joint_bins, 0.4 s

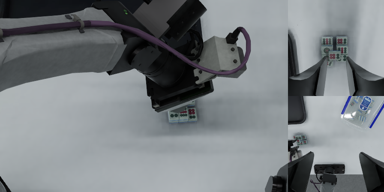R joints -11 85 111 -88 -5 -9, 271 -275 314, 49 0 -87, -1 -100 0, 87. L joints -50 94 58 -25 20 30, 200 -70 57, 3 -56 -83, -100 -8 2, 34. Camera -114 -1 717, 43 -1 -90, 0 -100 1

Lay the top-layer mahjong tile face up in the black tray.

128 128 128 128 128 128 255 129 129 128 128 129 128 104
